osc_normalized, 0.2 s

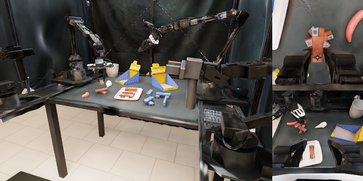R 2 -52 274, -1 82 -57, 100 0 0, 47. L -110 183 83, -2 -4 -100, -57 82 -2, 24. Camera -979 -378 350, 89 33 -32, 35 -94 0

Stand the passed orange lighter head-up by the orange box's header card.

[-0.003, 0.014, 0.001, -0.006, 0.001, 0.000, -0.52, 0.044, -0.113, 0.046, -0.135, 0.059, 0.168, 1.00]
